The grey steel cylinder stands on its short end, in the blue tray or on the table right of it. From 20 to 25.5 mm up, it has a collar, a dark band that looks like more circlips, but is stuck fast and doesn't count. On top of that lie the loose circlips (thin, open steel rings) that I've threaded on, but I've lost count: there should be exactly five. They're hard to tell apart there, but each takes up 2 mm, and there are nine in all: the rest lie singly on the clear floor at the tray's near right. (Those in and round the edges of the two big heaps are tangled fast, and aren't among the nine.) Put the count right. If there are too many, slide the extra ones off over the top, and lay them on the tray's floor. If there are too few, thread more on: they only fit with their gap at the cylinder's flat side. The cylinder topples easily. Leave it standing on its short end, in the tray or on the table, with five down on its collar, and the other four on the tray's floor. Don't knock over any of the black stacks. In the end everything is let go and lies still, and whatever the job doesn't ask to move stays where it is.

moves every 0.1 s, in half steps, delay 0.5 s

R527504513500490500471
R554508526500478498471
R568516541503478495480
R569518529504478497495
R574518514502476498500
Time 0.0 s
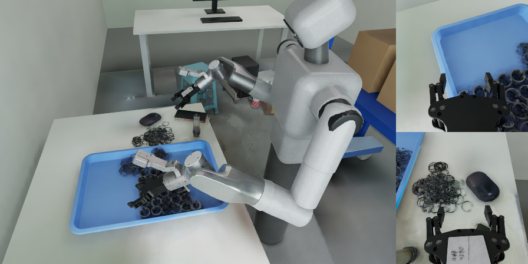C538 R467671526421555475469499595071e593664536 L446673389418557507512504599070e572665374

R571518508501478496500
R545514509501488496500
R533510500502490498500
R533506489500488500500
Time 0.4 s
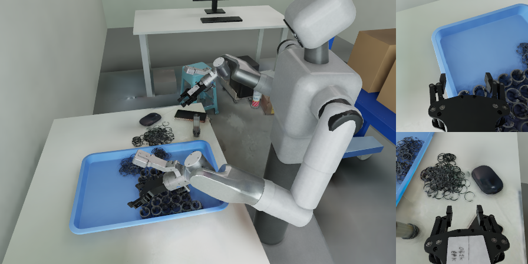C538 R477672529425555463455499589043e601659542 L446673389418557507512504599070e572665374

R532506487500488498500
R527506491502490498500
R521502494502492500500
R517502494
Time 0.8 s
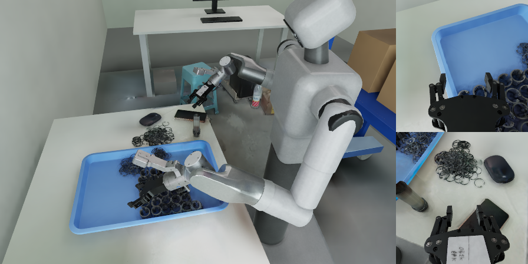C538 R488675530432556454444499583043e610654546 L446673389418557507512504599070e572665374

R513502495500496500500e513484512
R513502493500494498500e511482516
R514506497
R513504495500496500500
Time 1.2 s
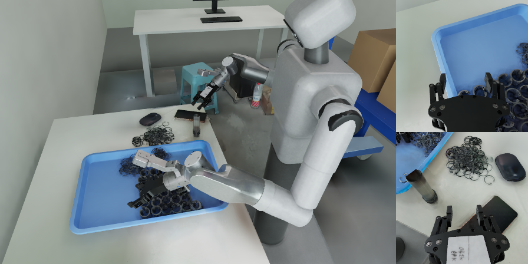C538 R494676528436557449437500578043e613652547 L446673389418557507512504599070e572665374

R511502496
R506502499e506490509
Re502490510
hold
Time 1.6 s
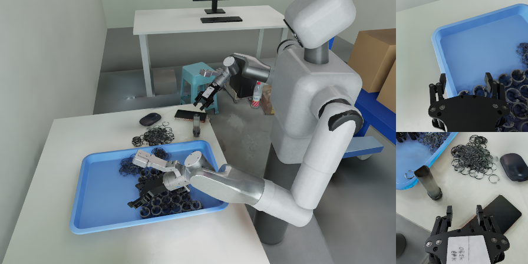C538 R497676527438557447435500576043e615650549 L446673389418557507512504599070e572665374

hold
hold
R504512479505486495505
R508526460510472490505
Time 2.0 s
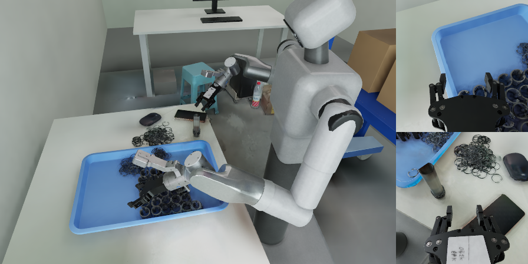C538 R498676526438557446434500575043e617648549 L446673389418557507512504599070e572665374

R507528456512468489500
R507524464511474492500
R506518470509480494500e471470538
R503510483505488497500e484472530
R502510487505490497500
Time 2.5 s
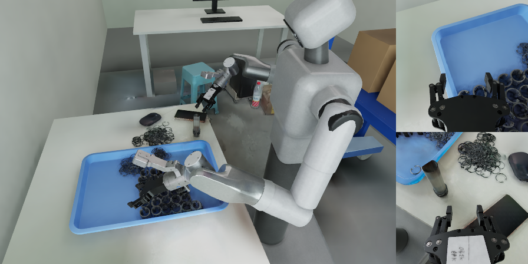C538 R499677525441559444431500573043e616647551 L446673389418557507512504599070e572665374

R501512485504490497500
R499510486504490497500
R500508488504492497500
R498506490504492497500e480480520
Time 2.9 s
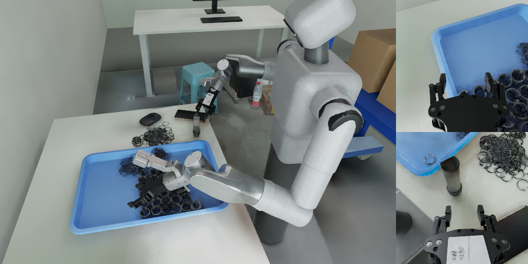C538 R500682516456566439418499558047e608642559 L446673389418557507512504599070e572665374

R498508490504492497500e480478520
R498508492504492497500
R500506492502494498500
R499502496
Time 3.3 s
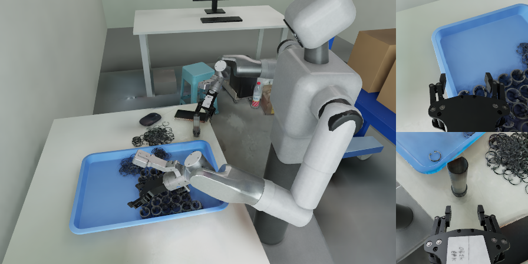C538 R501684514461568438415500553047e605640562 L446673389418557507512504599070e572665374

hold
hold
hold
R490504482
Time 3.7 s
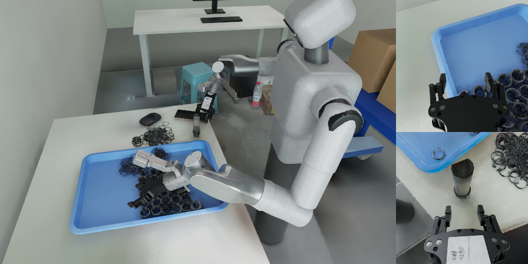C538 R500686512466570438412500548047e601637565 L446673389418557507512504599070e572665374

R483506467
R484504471
R487504474
R485504476
R487504478
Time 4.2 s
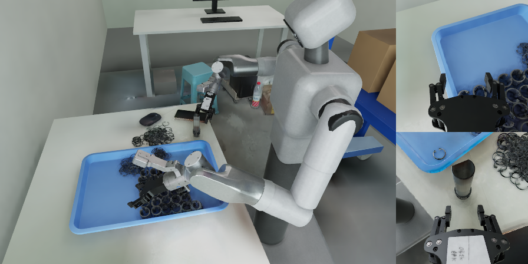C538 R500686511467571437412500547047e600637565 L446673389418557507512504599070e572665374

R489502484
R491504486
R494502491
R494504493
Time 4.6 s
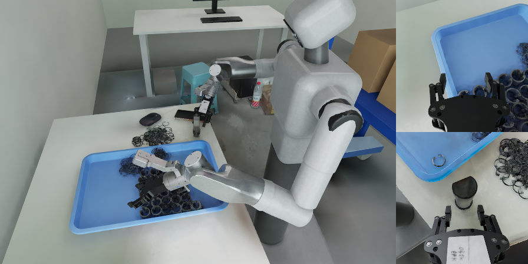C538 R497687505467571437412501547047e596639565 L446673389418557507512504599070e572665374

R492506491
R492508489
R494506493
R497502496
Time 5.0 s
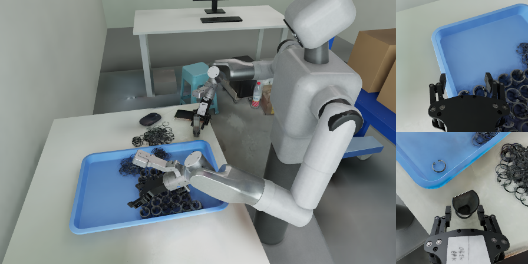C538 R496688502467571437412500547047e594641564 L446673389418557507512504599070e572665374

hold
hold
hold
R498502500500502500495
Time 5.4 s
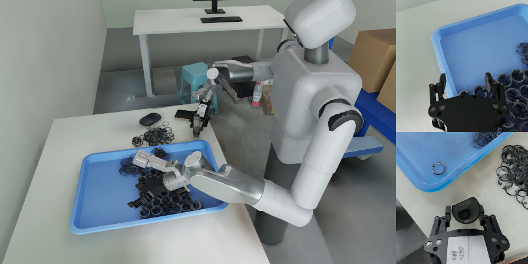C538 R495689500467571437411500547047e593642563 L446673389418557507512504599070e572665374

R500504500500500500495
R500502500500500500495
R500502500500500500495
R500500500500500500495
R500500500500500500495
R500500502500500500495
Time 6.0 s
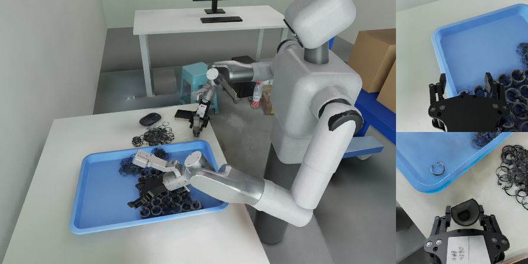C538 R494689500467571437412500547045e593642563 L446673389418557507512504599070e572665374

R500500502500500500495
R500500500500500500495
R500500500500500500495
R500500500500500500495
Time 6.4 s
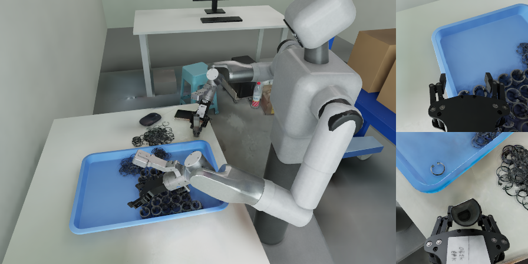C538 R494690500467571437412500547039e593643563 L446673389418557507512504599070e572665374

R500500500500500500495
hold
hold
hold
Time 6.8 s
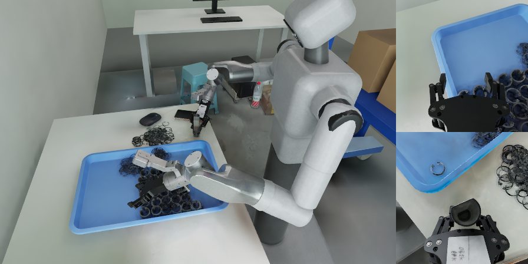C538 R494690500467571437412500547034e593643563 L446673389418557507512504599070e572665374

hold
hold
hold
hold
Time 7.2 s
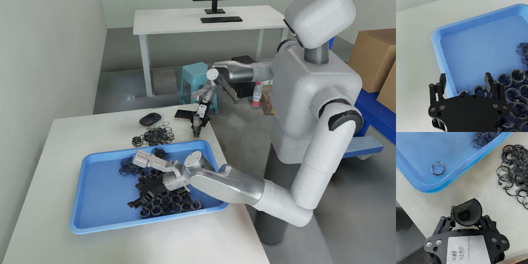C538 R494690500467571437412500547029e593643563 L446673389418557507512504599070e572665374

hold
R500498500500500500513
R500494500500500500513
R500498500500500500510
R500504500
R500504500500500500495
R500502500500500500495
R500502500500500500495
R500502500500500500495
